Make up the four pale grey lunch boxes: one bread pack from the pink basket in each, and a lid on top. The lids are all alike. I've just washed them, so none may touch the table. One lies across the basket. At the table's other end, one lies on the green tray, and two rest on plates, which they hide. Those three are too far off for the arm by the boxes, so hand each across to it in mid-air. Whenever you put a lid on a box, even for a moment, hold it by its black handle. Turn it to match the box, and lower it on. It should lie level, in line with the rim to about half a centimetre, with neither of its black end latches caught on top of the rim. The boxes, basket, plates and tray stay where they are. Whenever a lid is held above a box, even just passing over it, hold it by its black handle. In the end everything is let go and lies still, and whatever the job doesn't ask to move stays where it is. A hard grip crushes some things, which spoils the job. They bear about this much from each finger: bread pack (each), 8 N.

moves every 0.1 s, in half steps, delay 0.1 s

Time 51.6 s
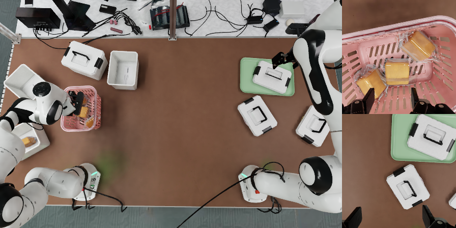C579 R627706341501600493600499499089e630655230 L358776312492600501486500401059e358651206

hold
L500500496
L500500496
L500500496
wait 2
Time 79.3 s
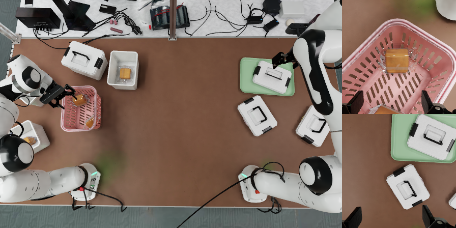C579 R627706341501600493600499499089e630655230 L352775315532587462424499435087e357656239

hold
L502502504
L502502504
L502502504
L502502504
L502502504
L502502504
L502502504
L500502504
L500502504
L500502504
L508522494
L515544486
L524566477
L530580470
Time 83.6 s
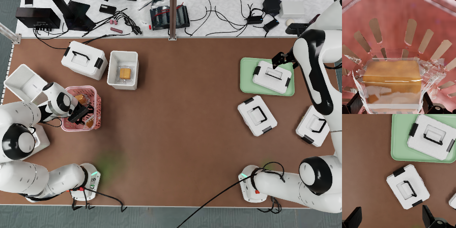C579 R627706341501600493600499499089e630655230 L368816298532587462424500435087e353661251

hold
hold
hold
L500498500500500500481
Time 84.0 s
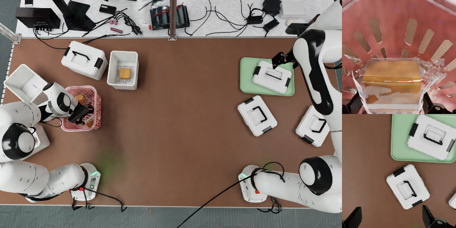C579 R627706341501600493600499499089e630655230 L368816298532587462424500435087e353661251

L500498500500500500481
L500498500500500500484
L500500500500500500494
hold
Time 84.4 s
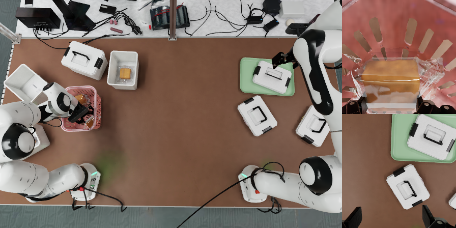C579 R627706341501600493600499499089e630655230 L368816298532587462424500435068e353661251

L500498500e483502497
L496488504e484498490
L489476510
L482458518
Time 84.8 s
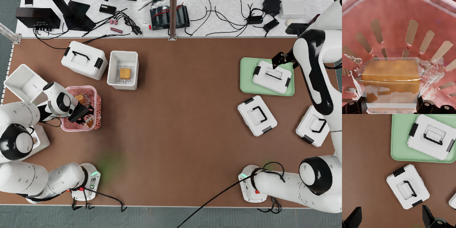C579 R627706341501600493600499499089e630655230 L368815298532587462424499435068e352661250

L477440525
L475420530
L471410532
L471404532
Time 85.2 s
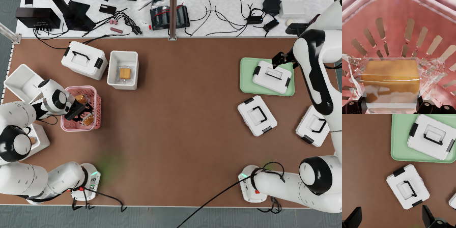C579 R627706341501600493600499499089e630655230 L365811301532587463424500435068e351660248

L470404530
L472406529
L472408529
L472408529
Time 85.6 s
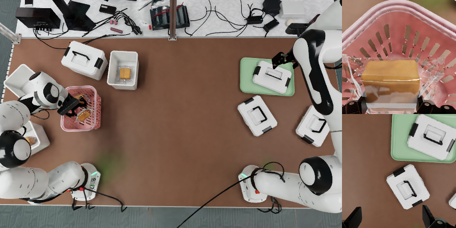C579 R627706341501600493600499499089e630655230 L361798307532587463424500435068e353658243

L470408530
L470408530
L469408531
L470408530
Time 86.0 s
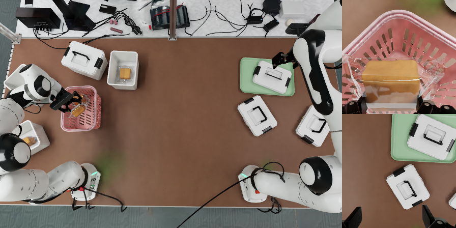C579 R627706341501600493600499499089e630655230 L357788311532587463424500435068e354657241

L470408530
L479430521
L487454511
L496472502
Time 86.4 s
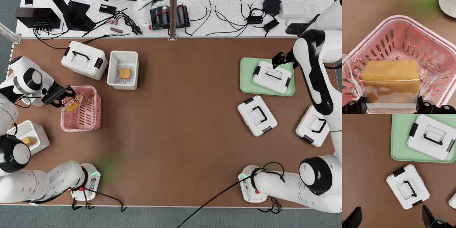C579 R627706341501600493600499499089e630655230 L352777316531587463424500435068e354656239

L501482497
L500484496
L501484497
L499486498
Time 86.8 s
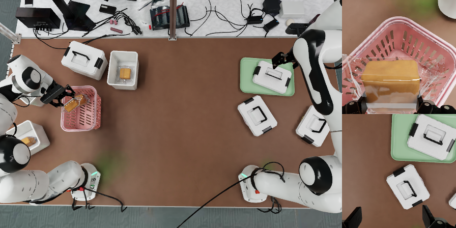C579 R627706341501600493600499499089e630655230 L352776316532587462424499435068e354656239

L500488500
L503492501
L503496501
hold
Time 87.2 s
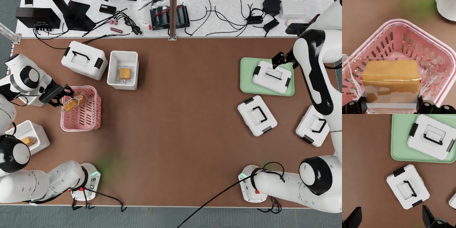C579 R627706341501600493600499499089e630655230 L352774316532587462424499435068e354656239

hold
hold
hold
hold
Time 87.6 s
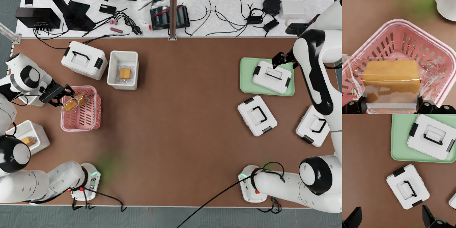C579 R627706341501600493600499499089e630655230 L352774316532587462424499435068e355656239

L481494507503486501500
L461486515506472504500
L441482525509458509500
L430480535512448510500
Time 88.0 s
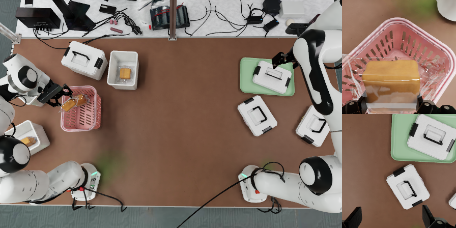C579 R627706341501600493600499499089e630655230 L349773316533587464428499431068e354656238

L426482539512444512500
L425486542511444513500
L423492543510444511500
L423496543508446512500
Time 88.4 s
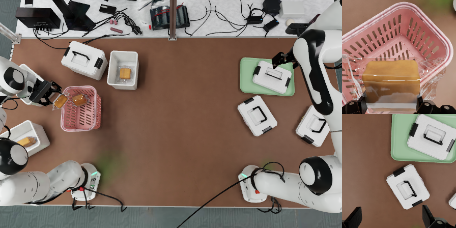C579 R627706341501600493600499499089e630655230 L336770321534591477446498416068e354655235

L422500545507446510500
L420502546507446510500
L419506549505444511500
L418508550505444511500
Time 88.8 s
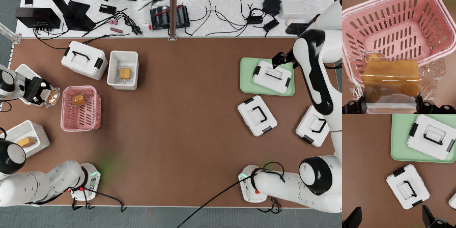C579 R627706341501600493600499499089e630655230 L324768325532594488468499405068e352655234

L416512551504444512500
L414516552504444512500
L410518553502444513500
L407518551500444513500
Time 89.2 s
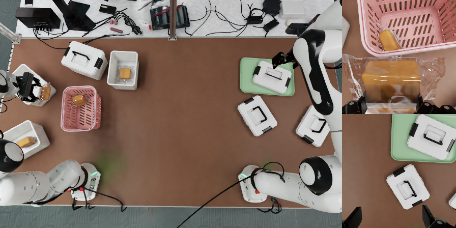C579 R627706341501600493600499499089e630655230 L312767330527596498493500400068e350655235

L404518550497444513500
L403518548495444513500
L401520549495446513500
L400520550495446513500
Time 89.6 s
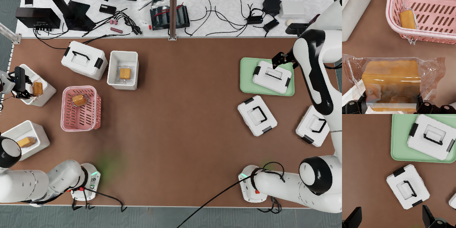C579 R627706341501600493600499499089e630655230 L300767335520598504519500402068e347657237

L401522552495448512500
L401524552493450512500
L401526553493450512500
L404528554493450512500
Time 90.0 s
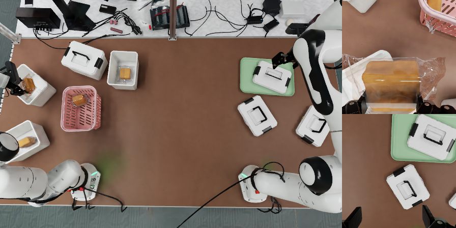C579 R627706341501600493600499499089e630655230 L286767340512599505542499409068e343659242

L429528546495462509500
L436530543495464507500
L443530537495464507500
L444528535495466507500
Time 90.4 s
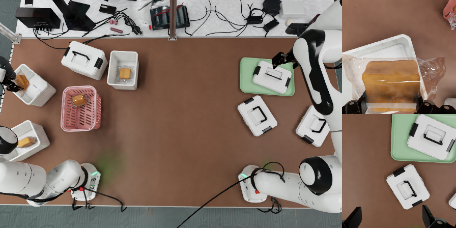C579 R627706341501600493600499499089e630655230 L276768344506600504559500419068e338663247

L454526529494472505500
L461526526493476504500
L467526523493478504500
L470526520495480503500
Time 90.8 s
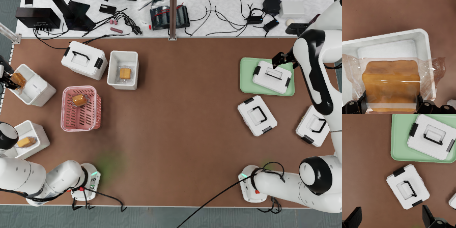C579 R627706341501600493600499499089e630655230 L270769347503600503568500427068e336666250

L471526519495480503500
L472526516494482501500
L474524515494482501500
L475524517494482501500
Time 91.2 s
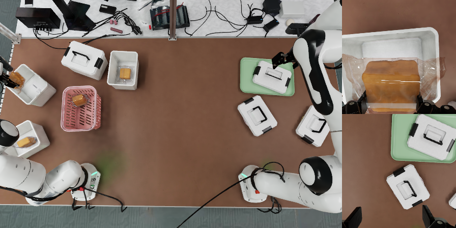C579 R627706341501600493600499499089e630655230 L267770348501600502574500432068e335668253

L478524515495486503500
L484524512496490502500
L489522510496492500500
L493522508497494499500
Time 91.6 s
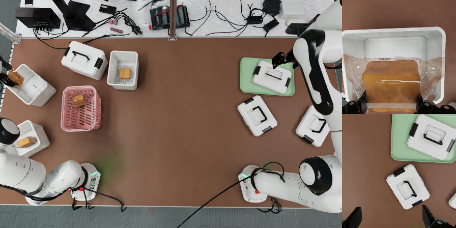C579 R627706341501600493600499499089e630655230 L265770349500600501576500436068e334669254

L493520508497494499500
L495520507
L495518507
L496514506
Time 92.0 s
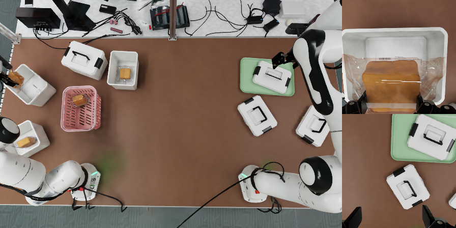C579 R627706341501600493600499499089e630655230 L265772349500600500578500437068e333670255

L497508504
hold
L502496499
L502494499
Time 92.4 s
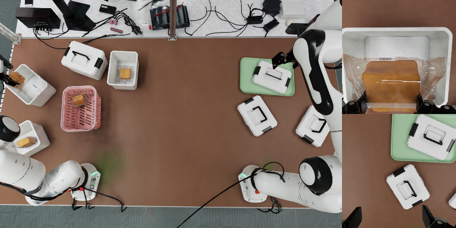C579 R627706341501600493600499499089e630655230 L264774350501600499578499438068e332672257

L504496498
L504498498
L503498496
L503498496
L503498496
L503498496
L503498496
L503498496
L503498496
L502498495
L502498495
L502498495
L502500495
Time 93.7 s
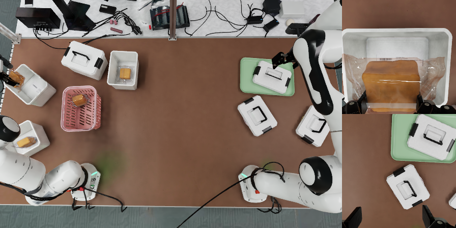C579 R627706341501600493600499499089e630655230 L264773351501600500578499438068e332672257

L503500496
L501502497
hold
hold
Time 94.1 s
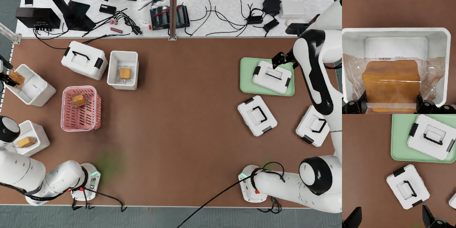C579 R627706341501600493600499499089e630655230 L264773350501600499578499438068e332671256

L500524504
L499548507
L498572510
L494590514
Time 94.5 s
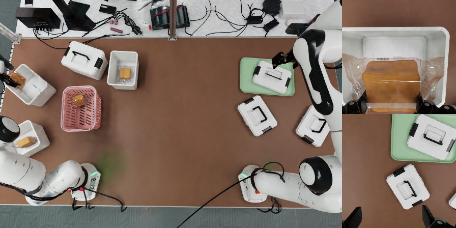C579 R627706341501600493600499499089e630655230 L265775349501600499578498438068e332672256

L490602516
L488604517
L488604517
L488602517
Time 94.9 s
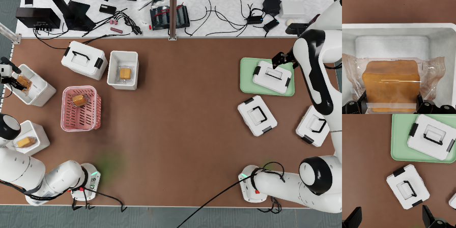C579 R627706341501600493600499499089e630655230 L266788349502600499578498438068e330675259

L488600517
L488594517
L488574517
L487564515
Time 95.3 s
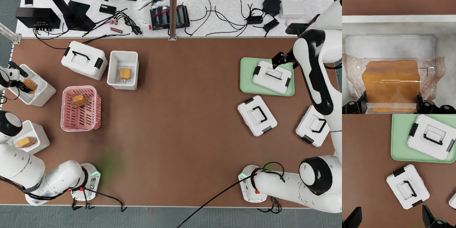C579 R627706341501600493600499499089e630655230 L266801349502600499578498438068e328679262

L487554515
L487548515
L487540515
L487538515
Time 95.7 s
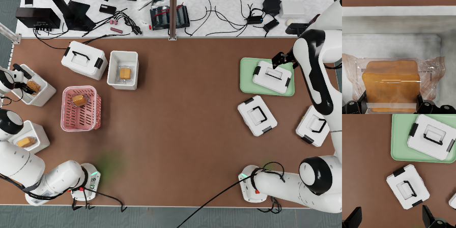C579 R627706341501600493600499499089e630655230 L266808349502600499578498438068e326682264

L487534515
L487534515
L487536515
L487536515
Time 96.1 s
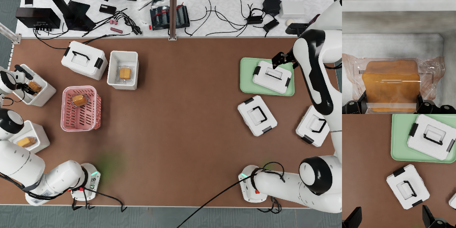C579 R627706341501600493600499499089e630655230 L266811349502600499578498438068e326684265

L487536515
L487530515
L487524515
L487518515
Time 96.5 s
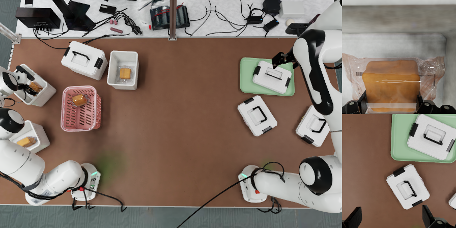C579 R627706341501600493600499499089e630655230 L266813349502600499578498438068e325685266

L487514518
L487512515
L488510512
L491506509
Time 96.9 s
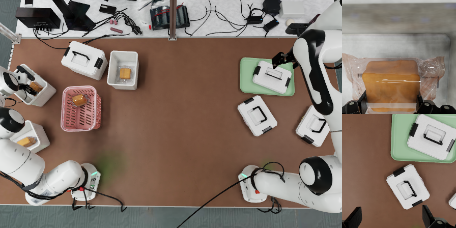C579 R627706341501600493600499499089e630655230 L265815350501600500578499438068e325686267

L496502504
hold
hold
hold
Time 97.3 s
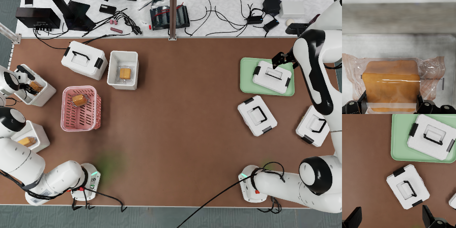C579 R627706341501600493600499499089e630655230 L264816351500600500578500438068e324688268

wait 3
L504498498
L504498498
L504498498
L504498498
L504498498
L504498498
L504498498
L504498498
L504498498
L503498496
hold
L503498496500500500518
L503498496500500500518
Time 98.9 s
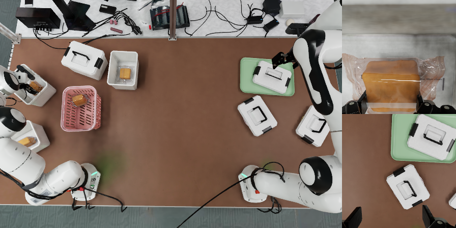C579 R627706341501600493600499499089e630655230 L264816351500600500578500438069e325687268

L503472496500500500515
L503446496500500500506
L503420496
L503402496
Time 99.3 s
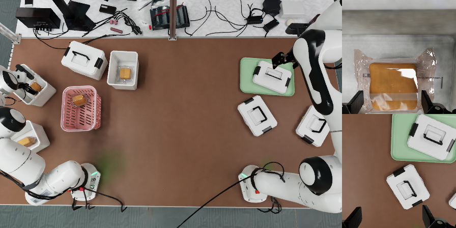C579 R627706341501600493600499499089e630655230 L264812351501600500578499438086e325686267

L503396496
L504398494
L510404497500498500500
L514410502498494501500
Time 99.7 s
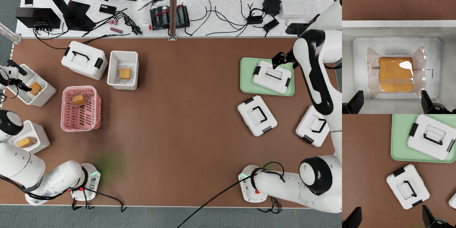C579 R627706341501600493600499499089e630655230 L264797351501600500579500438086e328679263

L530430512498478501500
L544446521498464501500
L557460534500452500500
L564468540500448500500
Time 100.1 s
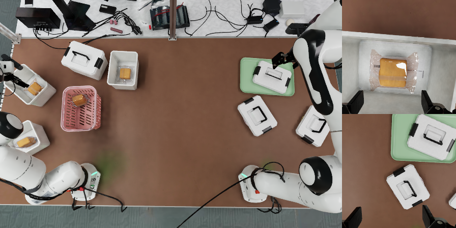C579 R627706341501600493600499499089e630655230 L269785353501600500585499447086e333675260

L568472542498448501500
L570472543499448503500
L570472546499450503500
L570472546501452502500
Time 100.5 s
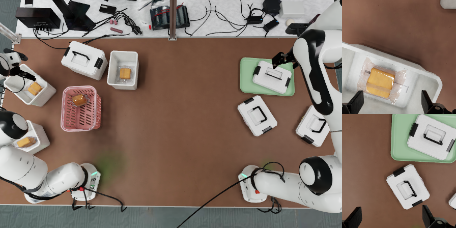C579 R627706341501600493600499499089e630655230 L282781359501600500596499471086e338673261

L568474547501452502500
L566474548501450502500
L566474548498448501500
L568474551498448501500
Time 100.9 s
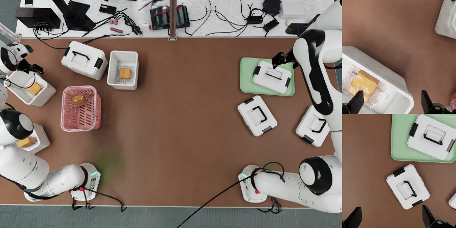C579 R627706341501600493600499499089e630655230 L293777365501600500600499492086e343672263

L567476554501448502500
L566478557501448502500
L566480557501446502500
L566480557501446502500
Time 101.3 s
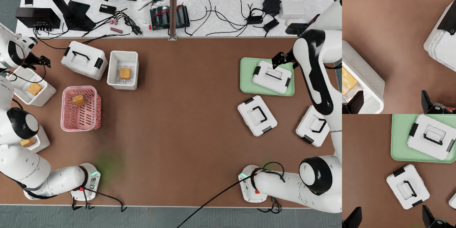C579 R627706341501600493600499499089e630655230 L307772372501600500598499521086e348672264

L565482559499446503500
L564484562499446503500
L563488565499446503500
L563490569501446502500
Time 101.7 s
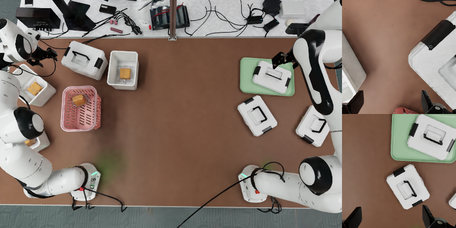C579 R627706341501600493600499499089e630655230 L320768378501600500589499546086e352673266

L563492569501446502500
L564490571501446502500
L564490571501446502500
L564488571500448504500
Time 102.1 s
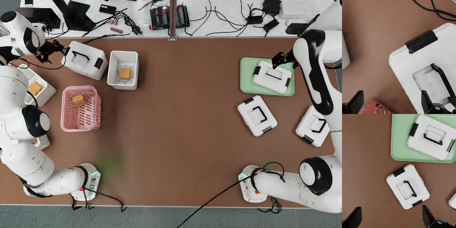C579 R627706341501600493600499499089e630655230 L330765383502600500575499566086e356675269

L559490569500450504500
L553494565502456504500
L542498562502462504500
L520504550501474502500
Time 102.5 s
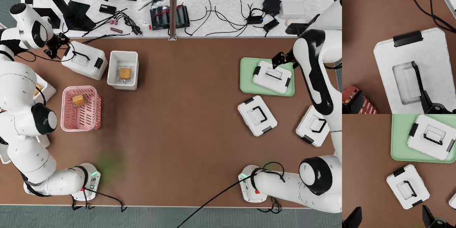C579 R627706341501600493600499499089e630655230 L343761390501600499555500584086e360679274

L513504545501478502500
L509506540502480504500
L509506540502482504500
L511506537502484504500
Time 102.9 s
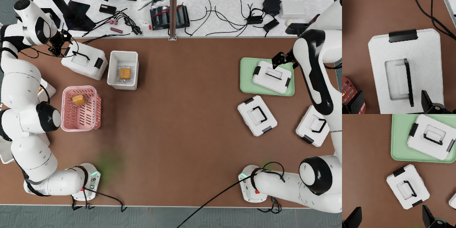C579 R627706341501600493600499499089e630655230 L347760393501600499545500589086e361682276

L511506537502486504500
L509506536504486503500
L506506535504486503500
L507506532502486504500
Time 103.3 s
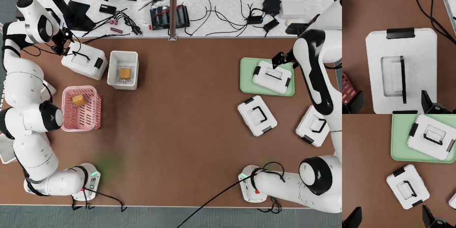C579 R627706341501600493600499499089e630655230 L350759395501600499539500592086e362684278

L501508529502490504500
L498510528502494504500
L495512525
L492512524
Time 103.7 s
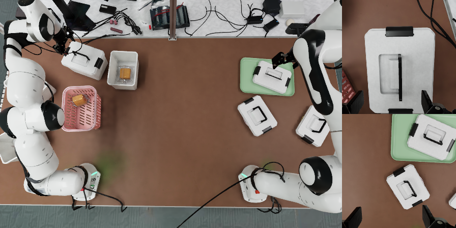C579 R627706341501600493600499499089e630655230 L352758396501600499536501593086e363685279

L491512522
L491512522
L494510519
L496508515
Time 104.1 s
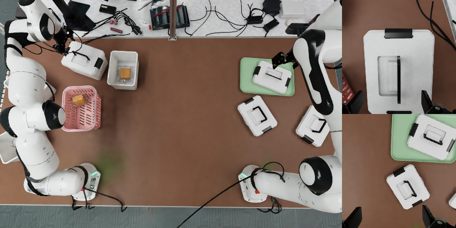C579 R627706341501600493600499499089e630655230 L351759397500600499535501594086e363687280

L498502510
L500498504
L500496500
L499496498
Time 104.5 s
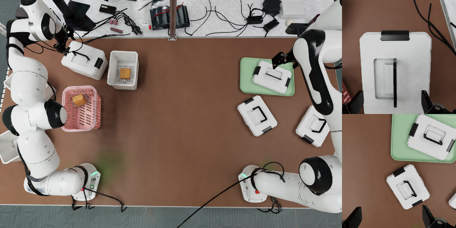C579 R627706341501600493600499499089e630655230 L351760400499600500535500594086e363689281

L500498496
L500498496
L500500496
L500500496
L500500496
L500500496
L500500496
L500500496
L500500496
L500500496
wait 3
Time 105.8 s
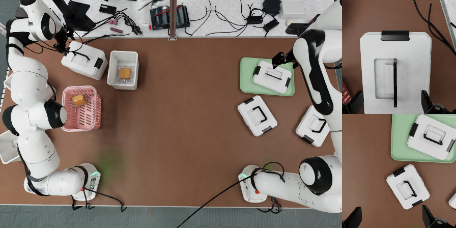C579 R627706341501600493600499499089e630655230 L351760400499600500534500594086e363689281

L501496497
L499496498
hold
L500520500502500499462
